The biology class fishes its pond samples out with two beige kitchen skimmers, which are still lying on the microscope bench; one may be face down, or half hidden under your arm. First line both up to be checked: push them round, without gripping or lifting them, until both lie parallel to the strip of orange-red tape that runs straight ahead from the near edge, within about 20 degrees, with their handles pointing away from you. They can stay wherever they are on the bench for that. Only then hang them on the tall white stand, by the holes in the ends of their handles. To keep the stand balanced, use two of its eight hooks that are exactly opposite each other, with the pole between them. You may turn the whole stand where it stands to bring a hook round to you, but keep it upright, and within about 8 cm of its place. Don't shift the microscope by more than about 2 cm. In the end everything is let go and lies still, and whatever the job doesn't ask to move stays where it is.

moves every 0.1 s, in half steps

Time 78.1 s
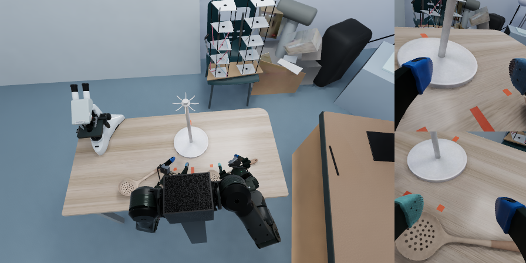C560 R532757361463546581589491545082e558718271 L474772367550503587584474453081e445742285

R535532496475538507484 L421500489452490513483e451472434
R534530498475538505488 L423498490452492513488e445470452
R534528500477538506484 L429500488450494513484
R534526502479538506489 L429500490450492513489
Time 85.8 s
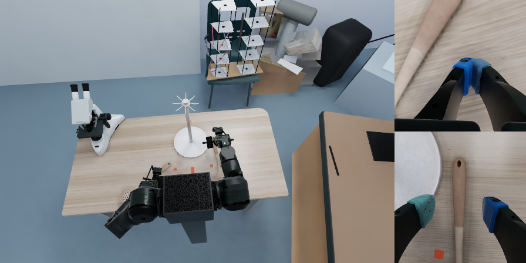C560 R521782400493588547599501511055e537733324 L446799346506595530598500479000e419729282

L482512534498494502500
L478514540498492502500
L467508547502486498500
L454504549504482498500
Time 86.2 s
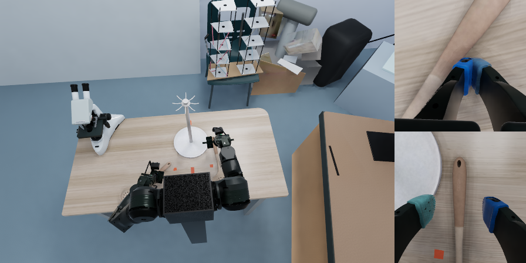C560 R521782400493588547599501511055e537734324 L442802355505595531599500484000e421732287

L442502550506474501500
L435502547508468501500
L432502537508464501500
L428502533506462501500
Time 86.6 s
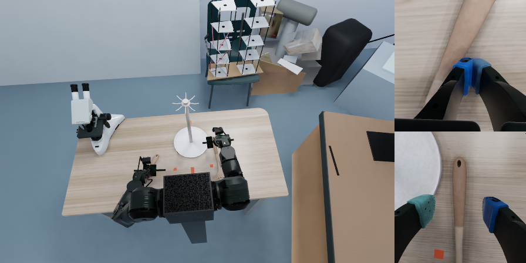C560 R521782400493588547599501511055e537734324 L430802364498593537600500505000e422734291

L425502524506462501500
L422502518506462501500
L433502507504468500500
L443502502502472502500
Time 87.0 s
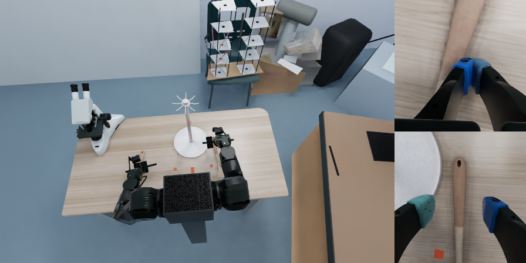C560 R521782400493588547599501511055e537734324 L417802368489591539596500526000e423734293

L478492502502482502500
L506482503502488500500
L511448507502498498514
L500422504500504498508
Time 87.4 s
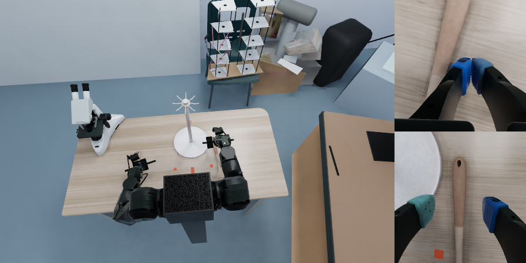C560 R521782400493588547599501511055e537734324 L416795369486591539594500534006e422734292

L474428519506514503524
L469454529508524503519
L467472525504522502529
L465474524504518502520
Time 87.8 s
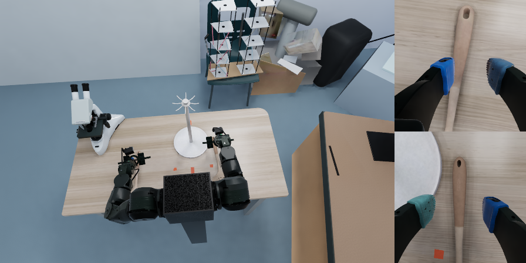C560 R521782400493588547599501511055e537734324 L411785375492589545598500519040e416729293

L474482517502514502519
L479486512502508502510
L487494505500504500505
L490498499
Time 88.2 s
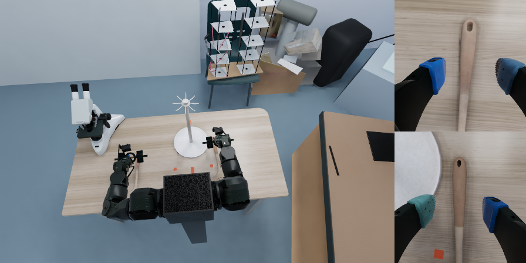C560 R521782400493588547599501511055e537734324 L408783377494588547599500513054e415728295

L494500497
L494500497
L496500498
L494500497
L496500498
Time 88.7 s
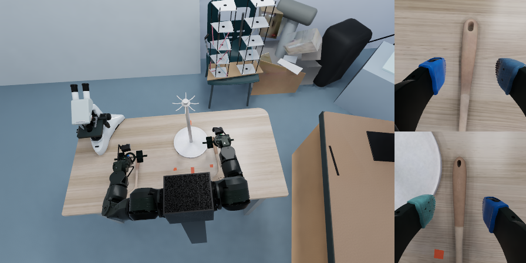C560 R521782400493588547599501511055e537734324 L408783377494588547599500513054e415728296

hold
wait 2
L500524504500504500495
L501548508500508500495
L507570509500508500491
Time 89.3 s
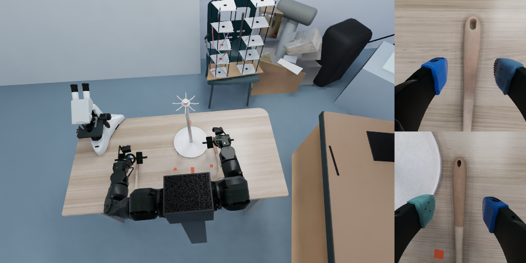C560 R521782400493588547599501511055e537734324 L407787377495588546599500510050e416728297

L507578509500508500493
L504566504
L502548502
L502528502
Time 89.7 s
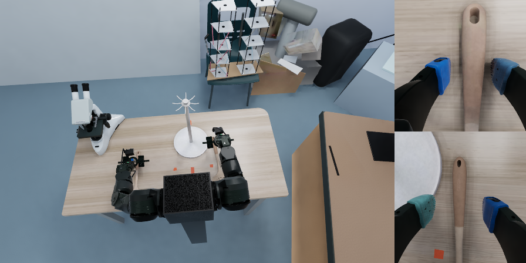C560 R521782400493588547599501511055e537734324 L408801378496588547600501507044e421731305

L506516501
L504506502500500500460
L506504501500502500460
L506502501500502500471
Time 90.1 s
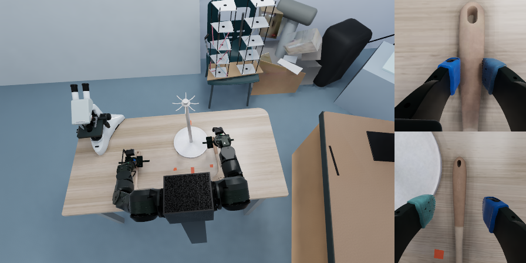C560 R521782400493588547599501511055e537734324 L408802378497588547600500507024e422732307

L504504500498500500477
L504504500498500500477
L506502499500502500477
L504502498
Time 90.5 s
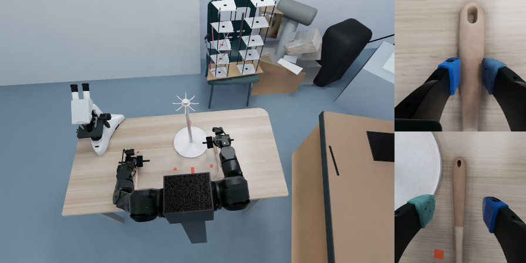C560 R521782400493588547599501511055e537734324 L408802379497588547600500507024e422732307

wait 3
R494488501506494503500 L506480501504502498490
R488476501511488507500 L510458501511504495490
R480464500517480512500 L510432501519508494490
R482456502521474514500 L506414501523508494490
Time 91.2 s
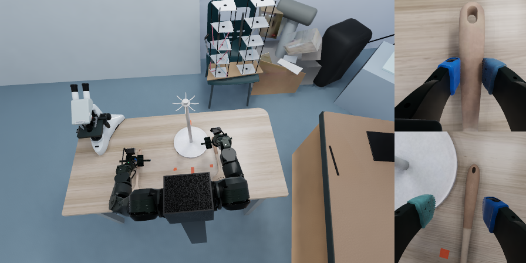C560 R516777399481583553597506524055e539734321 L412793379503584554600496501024e419730300

R482452502522474516500 L520410500527512491490
R484452502522476516500 L530412499529514489490
R482452500521474514500 L537412496531514489490
R482452500521474514500 L539410496535514490490
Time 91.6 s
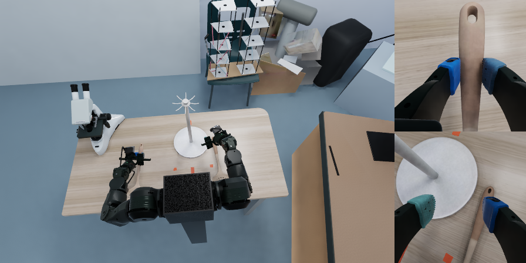C560 R511767399461571559589512544055e543734319 L419776378514570570599489491024e414727290

R482450502523474514500 L541412496536516488490
R482452502523474514500 L541414496534516487490
R482452502520476516495 L541414496533514489490
R482452502520476516495 L543416497533514489490
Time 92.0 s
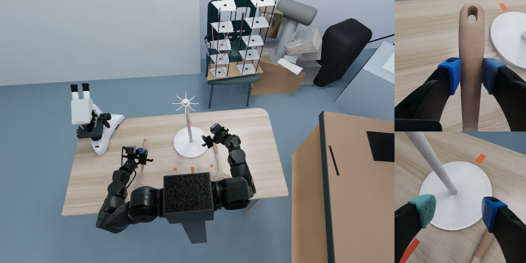C560 R506758399441556559577514563052e546733319 L428760377528550582596484477024e413724284

R482450502523474514500e533480514 L544420499534516487490
R481450504523474514500e538476518 L544420501534516487490
R482456500521474512500 L546424503534514487490
R480456500519474514500 L550426503536514488490
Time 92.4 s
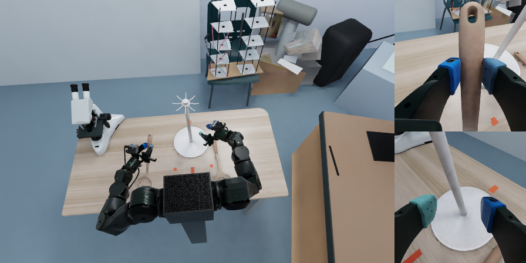C560 R502748399427540555563511577051e551730321 L437746377540530587592483464024e413724282

R480452502520474516500 L552430506536516488490
R481452504521474514500 L551432508536516486490
R484460500519474510500 L553432510536516486490
R484460500521474510500 L555436510534516486490
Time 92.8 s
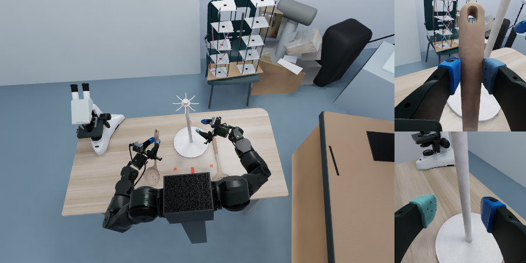C560 R496736398411519542544504590051e559719329 L450732379552502585584486448024e417729285

R492476501513482505500e520442540 L551438512534514487490
R502492504504494498500e510466523 L549442511534512487490e508510539
R504500504 L529462507521508490490e495498530
R504500504 L526468505517508494490
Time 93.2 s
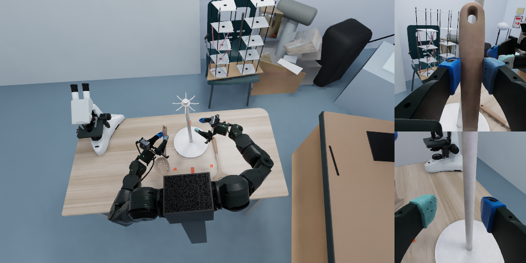C560 R495734398409517537538501593051e562713334 L459724380559483579578489439024e420732291

R503496506 L525462507521508494490
R503496506e505482509 L529456507523508492490
R504498504e507478511 L518474504513506495490
R504502500 L512480503511504495490e492492521
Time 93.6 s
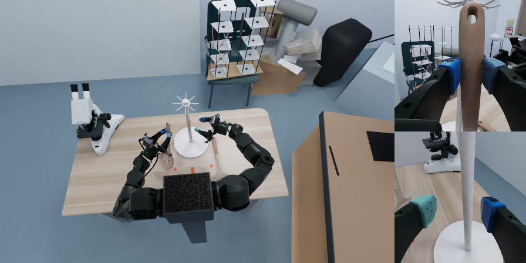C560 R495734398409516537538501592051e562710335 L465717381562471573575495434024e422734296

L512478503513504495490e491492523
L512480505510504497490
L506482505508502497490
Re503480510 L506482503509502495490
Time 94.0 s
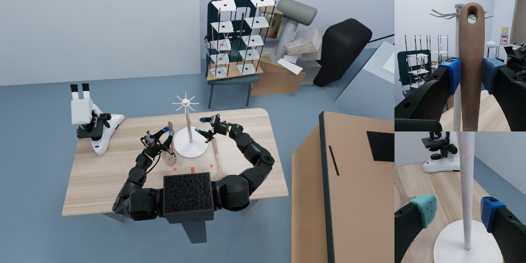C560 R495734399409516538539501592051e562710335 L467714381563466569573497432024e422733300

Re503480510 L506482503509502495490
L508484503508502497490e492490519
L506482503508502497490e488488519
L502488502506502499490
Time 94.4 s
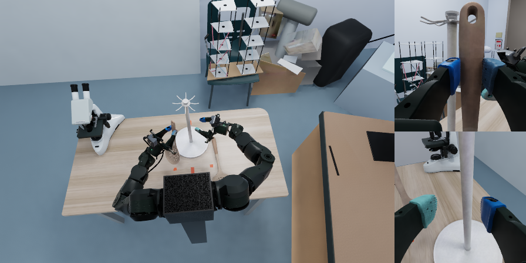C560 R495734399409517538538501592051e563708336 L471713381565461566571499429024e422732302

L496492504
L494494503
L494494501
L496492502
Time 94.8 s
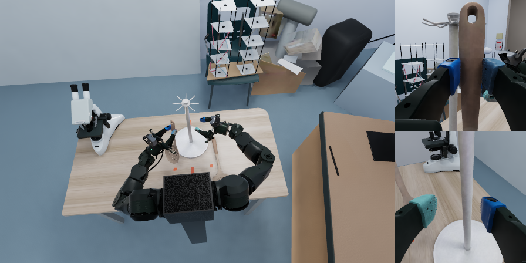C560 R495734399409517538538501592051e563708336 L470712381565461566571499430024e422732303

L496494502
L496496500
L498498500
hold
R480500514500500500495 L494496517493498491490
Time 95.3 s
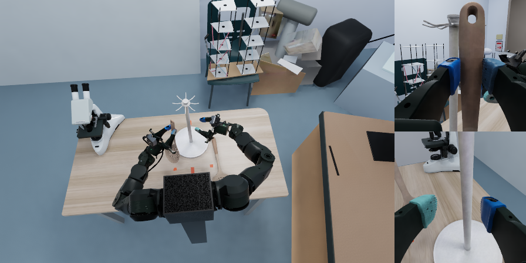C560 R496734399409517538539500592050e562708337 L470712382564460566571498430024e422732303

R465500526500500500495 L489492529486496484490
R461500522 L491492525487494487490
R468502515500498502495 L498494520495496493490
R474502513500498500495 L504494519496498496490
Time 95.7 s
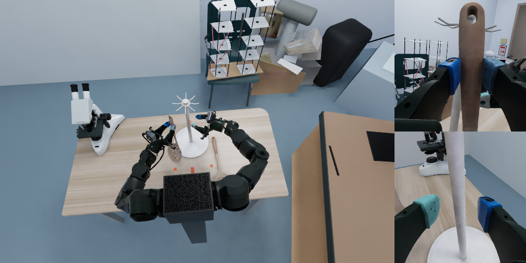C560 R490733404409516539540500592044e558709340 L469711387559461570572488432024e423733305

R473502509 L504494517496498496490
R479500504 L503496510e497494512
R484504502498500498494 L505498509e495494512
R483504504498500500494 L507500507
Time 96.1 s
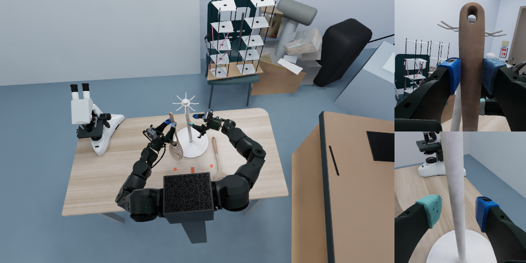C560 R487734405409516539539500592039e555709342 L470710389558460571573486433024e424733307

R481500504 L505500507
R481500504 L507498507
R481500504 L509500509
R486502502 L507500507
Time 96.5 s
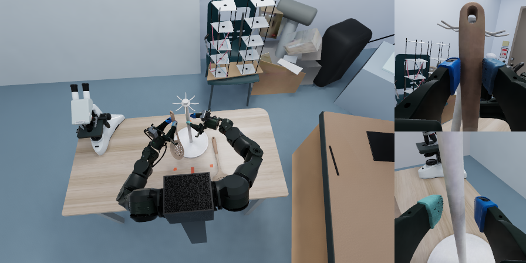C560 R484733406409516539539501592037e553710343 L470710390558460571573486433024e425733308

R492502501 L504500502
R496502500
R494502497
R494502497
R494502497
R496502500
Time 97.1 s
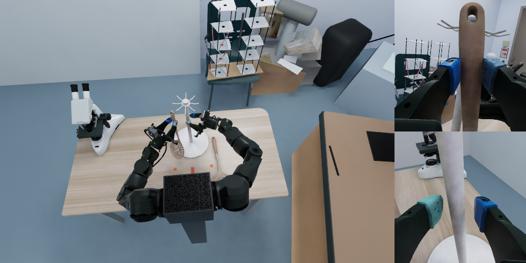C560 R483733406409516538539501592037e552710344 L471710391558460571573486433024e425733309

hold
hold
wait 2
L504500504
L507500507
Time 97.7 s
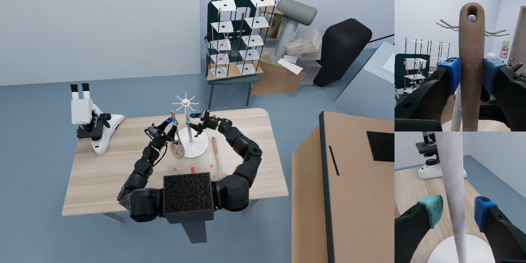C560 R483734406409516539539501592037e552710344 L471710391558460571573486433024e425733309

L509500507
L509500507
L506500505
hold
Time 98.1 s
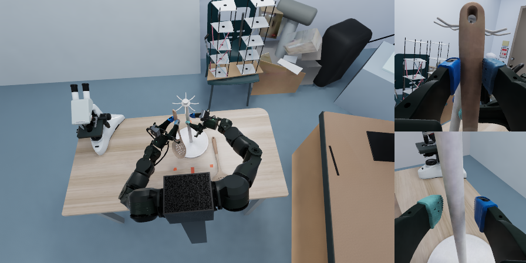C560 R483734406409516539539501592037e552710344 L473710392558460571573486433024e426733310

hold
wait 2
L500500502
L502500504
L505498507
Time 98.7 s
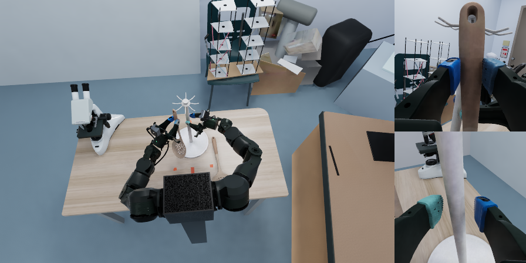C560 R483734406409516539539501592037e552710344 L473710393558460572573486433024e427733311

L509498509
L511500511
L511500511
L509500509
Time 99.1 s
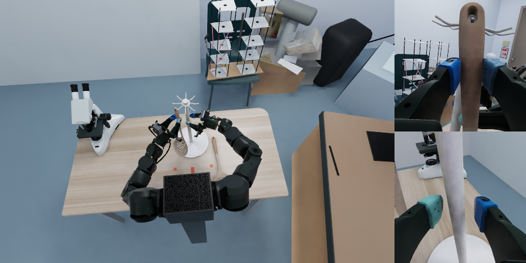C560 R483734406409516539539501592037e552710344 L475710394558460571573486433024e428733313

L509502507
L509504509
L509504511
L507502507
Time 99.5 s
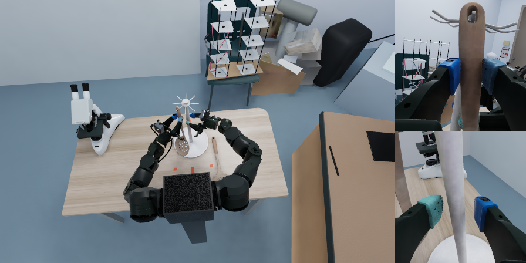C560 R483734406409516539539501592037e552710344 L477710396558461572573486433024e430734315

L504500502
hold
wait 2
R500500498500500500491 L496502504507502507490
R500500500500500500491 L493506505516506516490
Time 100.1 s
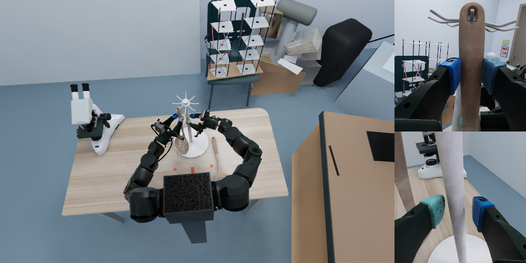C560 R483734406409516539539501592031e552710344 L477711397560459569573491432024e430733316

R500500500500500500488 L491506507513504513490
R500500500500500500491 L493504507505502509490
R500500498500500500487 L496504502502502504514
R500500500502500500491 L496500500500500502514
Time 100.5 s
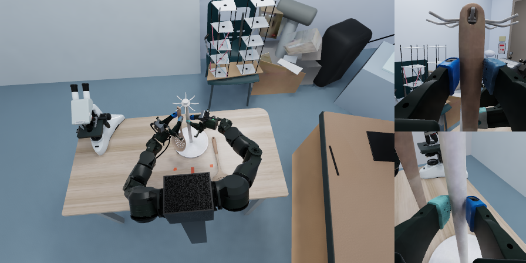C560 R483734406409516538538501592019e552710344 L477711398563459566572498430030e430731319

R502500502502502498494 L498502500500500502511
R502500502500502498494 L498504500
R500500502500500500494 L498504500
R500500500500500500504 L498504500
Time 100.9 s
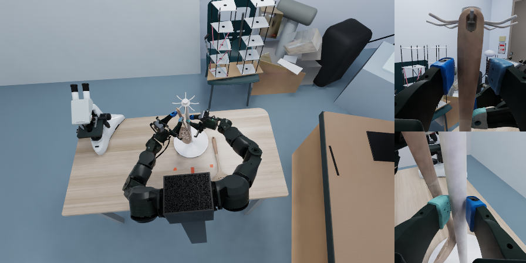C560 R483734406409516538539501592019e552710344 L476711398563459566572498430036e429731318

hold
R502500500500500500490 L482504482500500500513
L466508464500500500513
R498494500 L449520450492494503512
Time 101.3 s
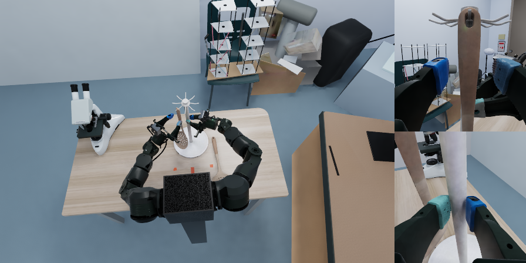C560 R483734406409516538539501592019e552710344 L472712393564461566572499430049e425730313

R500488500 L439524445487490507507e435480429
R500478500 L434540445476480514500e427466414
R498470498 L434554445466474518500
R496472500502516504490 L436560441460472520500
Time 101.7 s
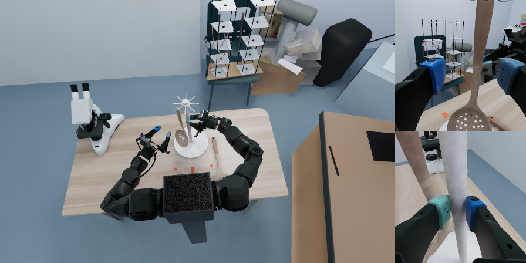C560 R483734406411521540541500591019e553709343 L457721382554481582583494444054e412723297

R494472503503530508490 L432556442461472522500
R490472501503536510490 L434556441463474522500
R490472501503538510490 L434558443462472520500
R488472499503538510490 L456540459472482513500
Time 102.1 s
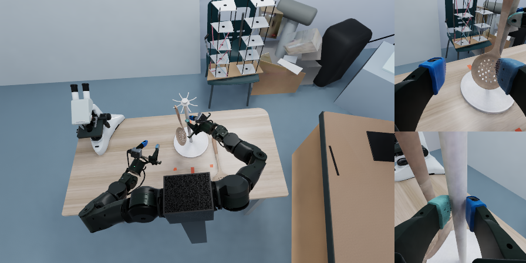C560 R483734407426522563565499576019e556712339 L443733371536512592593494464054e402707285

R488472499505538511490 L480520476485492508500
R486472499505538509490 L493506491496496504500
R486472499505538507490
R480472496507536509490
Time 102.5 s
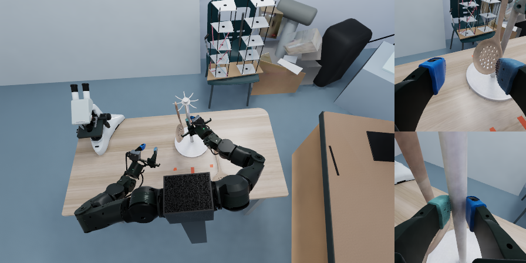C560 R484734408450522584586499552019e554716338 L441735370533517593594496467054e401703285

R480474498507536509490
R480474498507536507490
R480474496508534505490e439548487
R480474496510534505490e411582450
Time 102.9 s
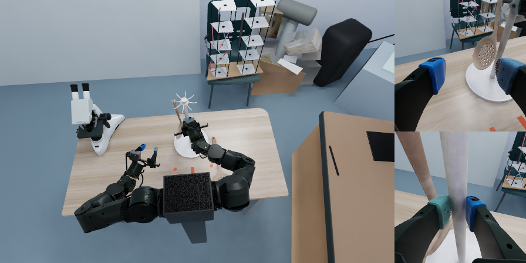C560 R483734407472523593596498529019e546722337 L441735370533517593594496467054e401703285

R488476501509540509490
R493478505507540509490
R495478506507538507490
R496486504507522507490
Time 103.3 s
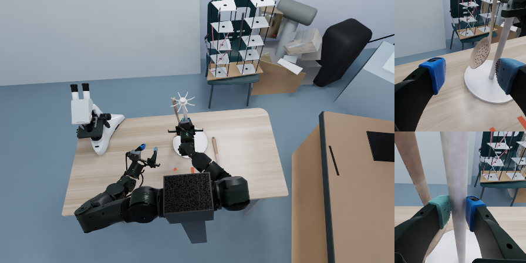C560 R482734407498521598600498502019e525734325 L441735370533516593594496467054e401703285

R496496502508506505490
R498502502506500503490e480506480
R498510502e480506480
R498510500502500502509
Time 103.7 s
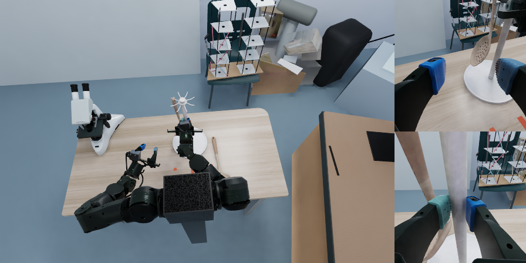C560 R481734408501517599600500499019e520735321 L441735370533516593594496467054e401703285

R500508500
R498506500498500502515
R500506500498500502515
R498502500498500500509
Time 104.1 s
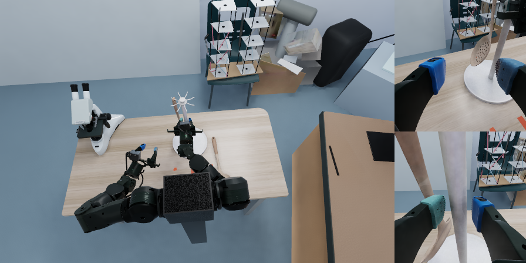C560 R481734408501517599600501499032e520735321 L441735370533516593594496467054e401703285

hold
hold
hold
hold
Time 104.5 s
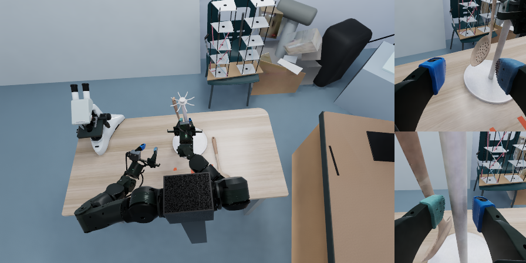C560 R481734408501517598600501499033e520735321 L441735370533516593594496467054e401703285

R498500480500500500511
R498500460500500500511
R504506444498498500512
R511510439494498499507e512516441
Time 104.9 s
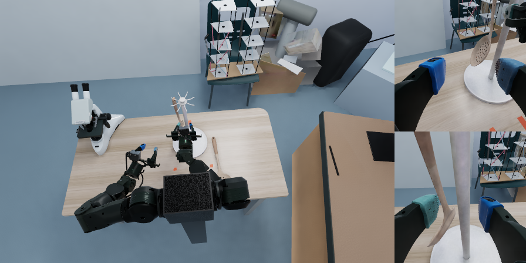C560 R481735399500519598600501500048e522737316 L441735370533516593594496467054e401703285

R540542464478494498505e525512452
R559572490462492500500
R579578511458494496500
R579580512456492495500
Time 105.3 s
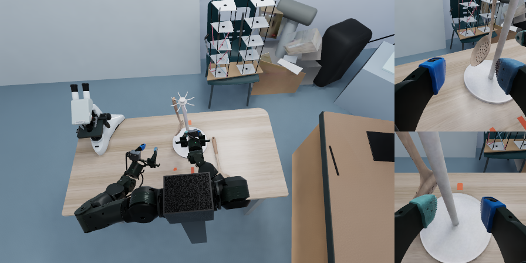C560 R491750397493545589600501507051e528738312 L441735370533516593594496467054e401703285

R581580515458494496500
R580580519458494494500
R583584517454496493500
R584582519454496493500
